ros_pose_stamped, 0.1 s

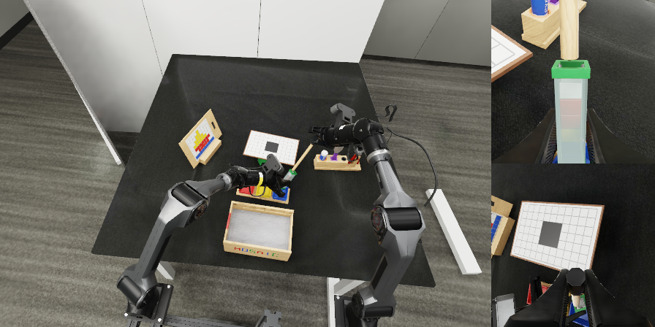R 502 -193 249, 47 43 -77, 5 -89 -46, 12. L 435 -110 77, 31 -82 -49, -89 -42 14, 21. Camera -137 33 999, 57 2 -82, 6 -100 2
right_pose: {position: {x: 0.5023, y: -0.1927, z: 0.2487}, orientation: {x: -0.941, y: 0.036, z: -0.240, w: 0.236}}
right_gripper: {position: 0.0124}
left_pose: {position: {x: 0.4353, y: -0.1098, z: 0.0769}, orientation: {x: 0.748, y: -0.431, z: 0.391, w: 0.321}}
left_gripper: {position: 0.0209}

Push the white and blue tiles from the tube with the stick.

right_pose: {position: {x: 0.5028, y: -0.1964, z: 0.2471}, orientation: {x: -0.942, y: 0.039, z: -0.243, w: 0.228}}
right_gripper: {position: 0.0000}
left_pose: {position: {x: 0.4353, y: -0.1098, z: 0.0769}, orientation: {x: 0.748, y: -0.432, z: 0.390, w: 0.320}}
left_gripper: {position: 0.0000}
